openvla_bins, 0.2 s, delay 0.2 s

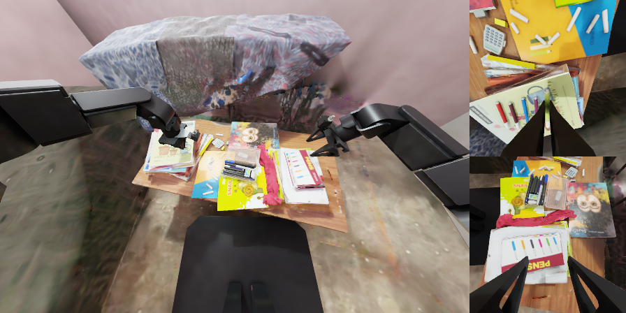R 282 -34 480, -55 39 74, 7 -86 51, 63. L -222 -41 553, 4 53 85, -23 83 -51, 7. Base. Camera 572, -4 -51 -86

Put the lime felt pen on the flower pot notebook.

128 128 128 128 128 128 160 126 133 134 126 129 126 12 128 128 128
